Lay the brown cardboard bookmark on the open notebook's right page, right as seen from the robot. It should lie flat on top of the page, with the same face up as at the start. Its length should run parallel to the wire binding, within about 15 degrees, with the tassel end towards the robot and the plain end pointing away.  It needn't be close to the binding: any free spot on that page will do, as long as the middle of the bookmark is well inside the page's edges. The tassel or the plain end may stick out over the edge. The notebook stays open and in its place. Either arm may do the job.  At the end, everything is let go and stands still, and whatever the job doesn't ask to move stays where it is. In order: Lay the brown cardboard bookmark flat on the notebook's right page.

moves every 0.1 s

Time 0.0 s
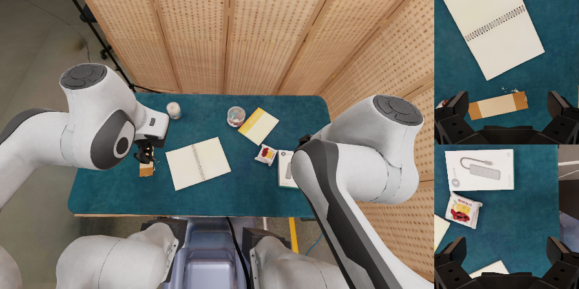C569 R571638284500600499486499401085e556552167 L450636300501600501486501401085e432552182

L495506501500504500494
L491513503500509500494
L483523505500515500495
L477532506499519501500
L473540507499523501500
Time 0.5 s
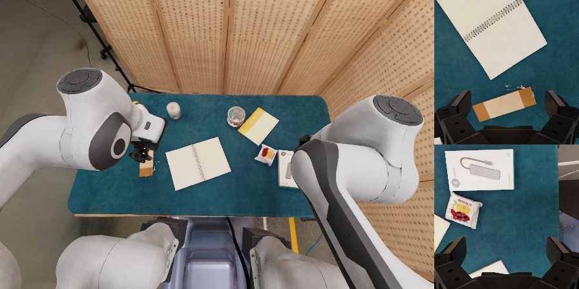C569 R571638284500600499486499401085e556552167 L446640302502600502473503404079e431551184

L473544508498525501500
L473546508498527501500
L473546508498527501500
L474545508498527501500
L474544508498527502500
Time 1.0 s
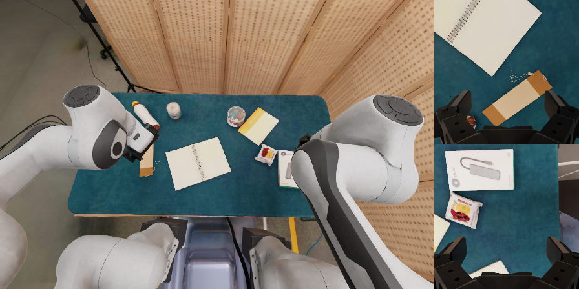C569 R571638284500600499486499401085e556552167 L435654305502600502443503418079e429548193

L474544508498527502500
L474545509498528502500
L474546508499528501500
L475547508498528501500
L475548507498527502500
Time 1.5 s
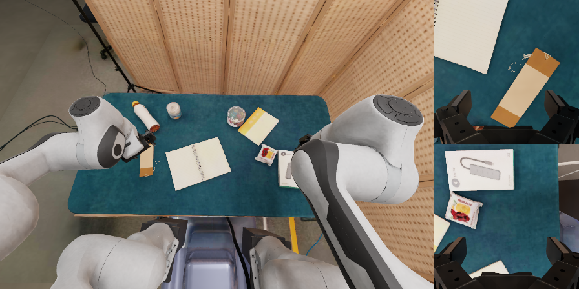C569 R571638284500600499486499401085e556552167 L425668309502600502419503442079e428545206

L476548507498527502500
L478549506498527502500
L478549506498528503500
L480549506499527502500
L483546506499524502500
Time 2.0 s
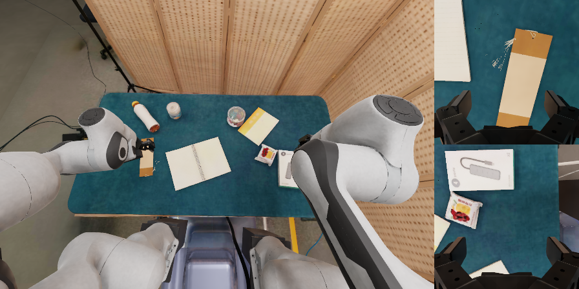C569 R571638284500600499486499401085e556552167 L417684311501600502404502473079e428544223

L487538505498519501500
L489533504498512502500
L491528505498508501500
L492524505499505501500
L493522505499503501500
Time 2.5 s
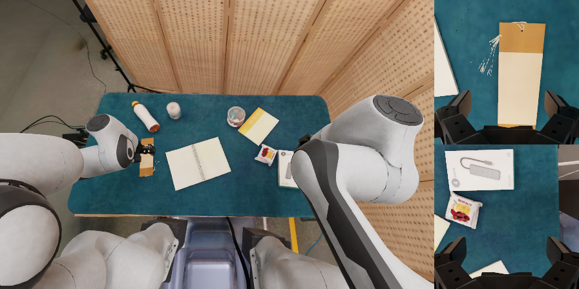C569 R571638284500600499486499401085e556552167 L414694312501600501401501486079e432546237

L493519504
L495517503498502501500
L496516503
L497515503
L497516504499502501500
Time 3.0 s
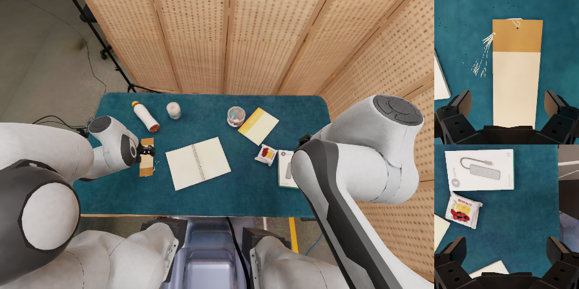C569 R571638284500600499486499401085e556552167 L413698312501600501401501487079e434547242

L497514503
L497511502
L497509501
L497506501
L497506501
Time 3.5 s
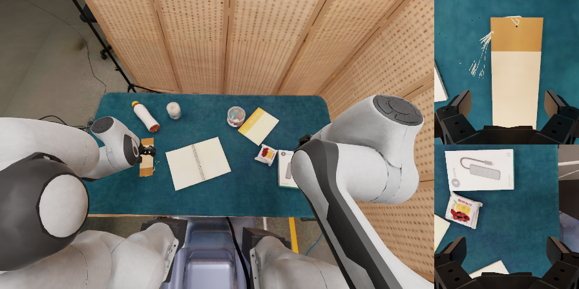C569 R571638284500600499486499401085e556552167 L412700313500600500401500488079e435548245

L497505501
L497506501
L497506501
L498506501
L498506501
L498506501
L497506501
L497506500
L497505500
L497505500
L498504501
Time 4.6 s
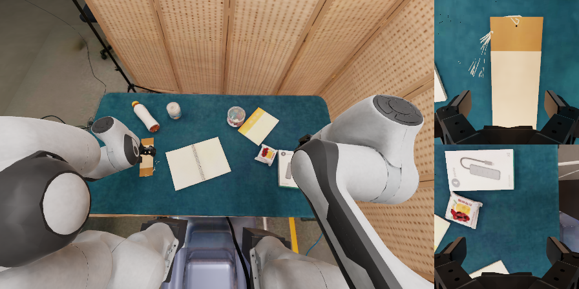C569 R571638284500600499486499401085e556552167 L412700313500600500401500489079e435548246

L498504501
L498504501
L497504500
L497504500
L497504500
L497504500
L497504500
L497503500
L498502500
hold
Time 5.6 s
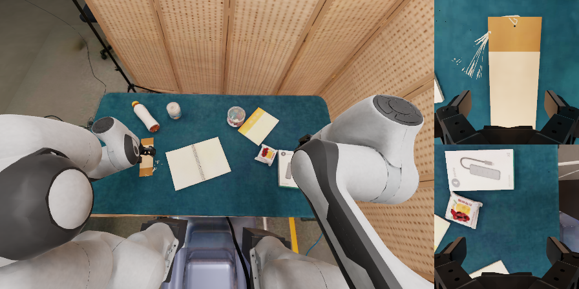C569 R571638284500600499486499401085e556552167 L412701313500600500401500489079e435549247

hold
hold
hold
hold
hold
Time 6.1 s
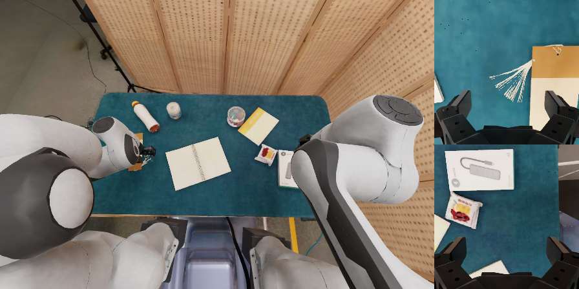C569 R571638284500600499486499401085e556552167 L412701313500600500401500489079e435549247

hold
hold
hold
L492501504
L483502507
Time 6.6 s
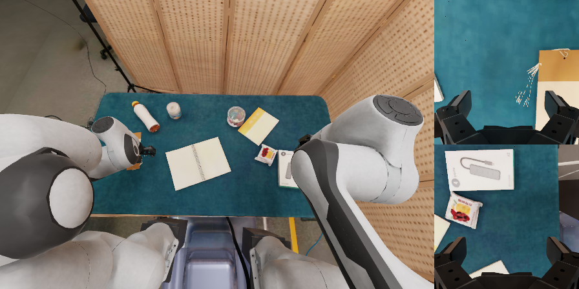C569 R571638284500600499486499401085e556552167 L411701313500600500401500489079e435549248

L471503511
L465505512
L466506511
L476506508e489507514
L483505507e488506511
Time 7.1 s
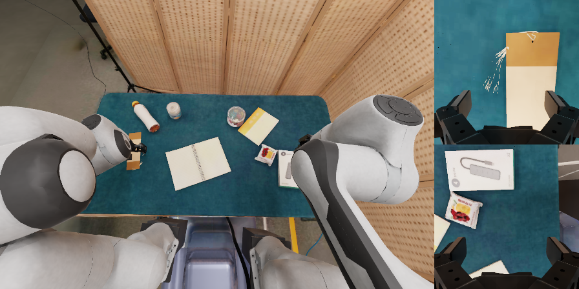C569 R571638284500600499486499401085e556552167 L399702317499600502401500488079e433551252

L487504506
L486502504
L487501503
L489501503
L490501502498500500500e488502501
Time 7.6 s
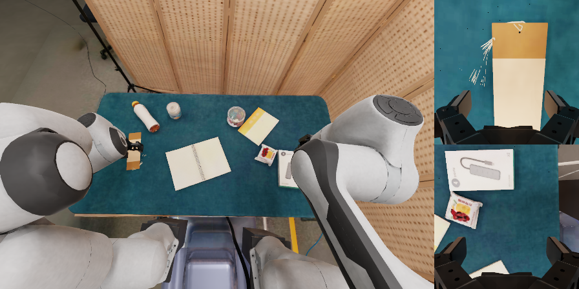C569 R571638284500600499486499401085e556552167 L395703320500600502401500488079e430553255

L491501502e486502500
L490501502
L490500501
L494500500
hold
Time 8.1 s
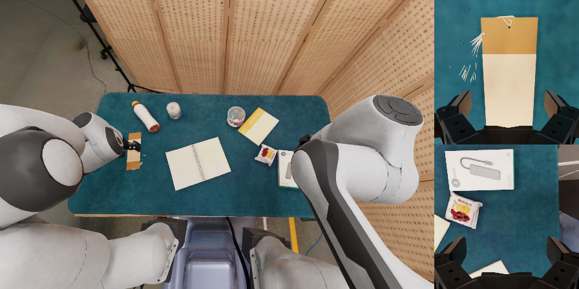C569 R571638284500600499486499401085e556552167 L392703320500600502401501488079e426553255

hold
hold
hold
hold
hold
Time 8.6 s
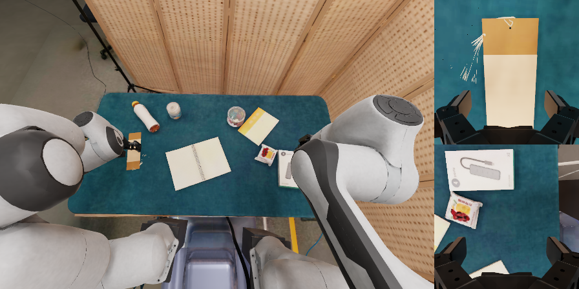C569 R571638284500600499486499401085e556552167 L392703320500600501401500488079e426553255

hold
hold
hold
hold
L499503500
L499506500
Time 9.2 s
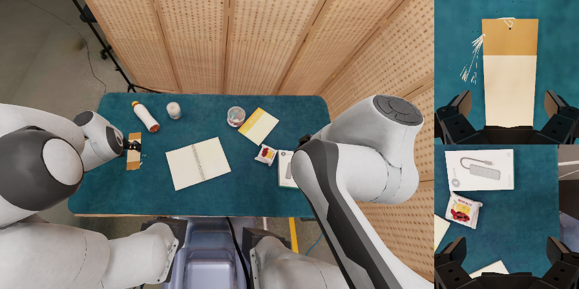C569 R571638284500600499486499401085e556552167 L392703320500600500401500488079e426553255

L499506501
L499508501
L499509502e488505505
L499508503e486504503
L499509503
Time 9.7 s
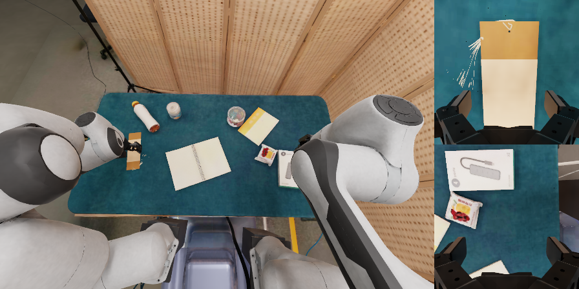C569 R571638284500600499486499401085e556552167 L392706319500600498401500488079e424555257

L498509504
L500508504
L501509505
L502510505e488506505
L501509505e486505503
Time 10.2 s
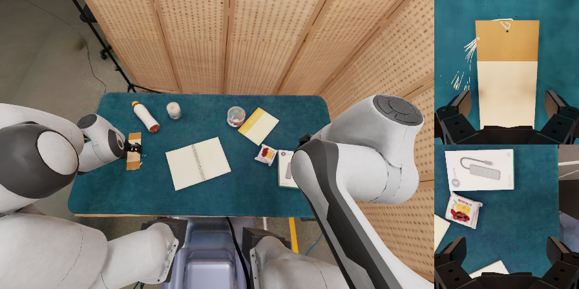C569 R571638284500600499486499401085e556552167 L391709319500600498401500488079e421556258

L501509505
L499509504
L500509505
L502510505
L502511505
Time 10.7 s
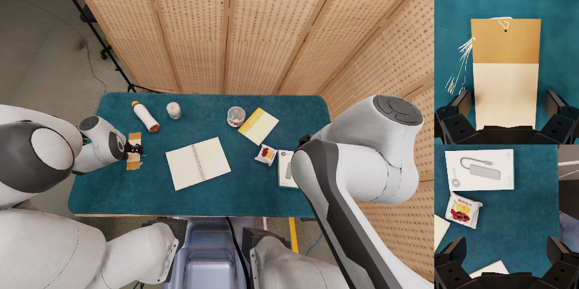C569 R571638284500600499486499401085e556552167 L391712319500600498401500487079e418558260

L502511505e487507505
L500500500500500500500
hold
hold
L501499500
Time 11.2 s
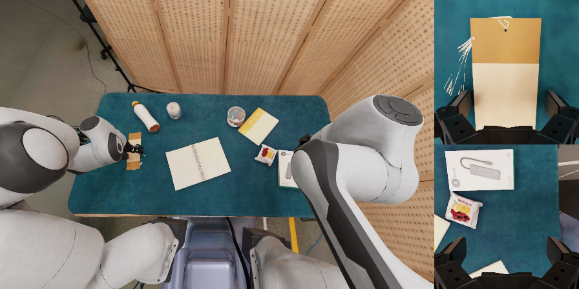C569 R571638284500600499486499401085e556552167 L391713319500600498401500487079e416558259

hold
hold
L501500500500500500493
L501500500500501500493
L501500500500501500493
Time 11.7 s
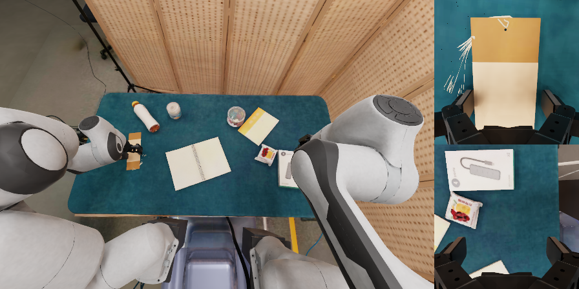C569 R571638284500600499486499401085e556552167 L391712319500600498401500487072e416558259

L502501499
L502501499
L502501499
L502501499
L502501499
L502501499
L502501499
L502501499500500500460
L502501499500500500460
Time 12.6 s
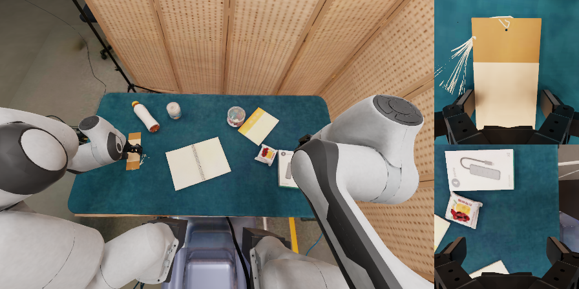C569 R571638284500600499486499401085e556552167 L391711319500600498401499487067e416558259

L502500499500500500460
L503501496500500500460e501499499
L502501496500500500460
L502499497500500500460
L502499497
L502499497
L502499497
L502499497
L502499497
L502499497
L502499497
L502499497
L502499497
L502499497
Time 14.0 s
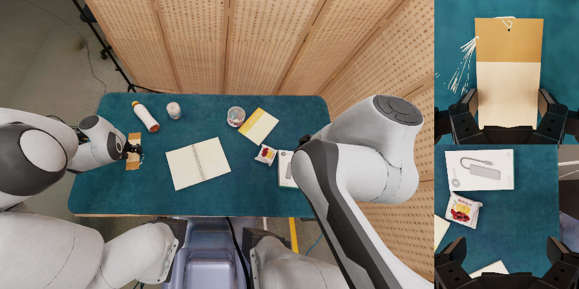C569 R571638284500600499486499401085e556552167 L391711319500600498401500488063e417557258

L501500497
L501500498
hold
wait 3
L499492501
L499484501
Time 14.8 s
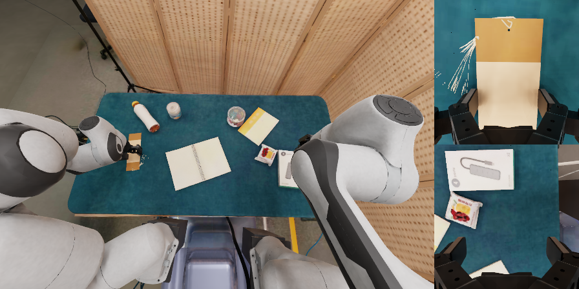C569 R571638284500600499486499401085e556552167 L392711318500600497401500488063e417556257

L500467501
L499450502
L508434503
L518425502502498500490
L532437500502497500490
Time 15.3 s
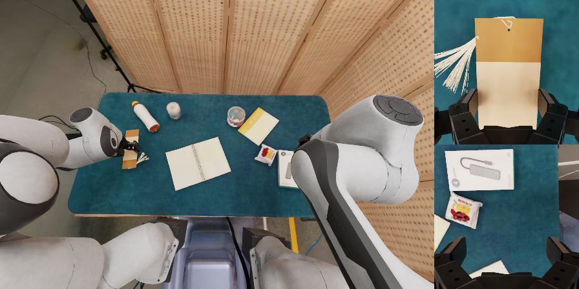C569 R571638284500600499486499401085e556552167 L394696318499600497401499488063e423550247

L542453498502497500490
L547469497502496499490
L551482498502496499490
L552489499501496498490
L551492500501496498490
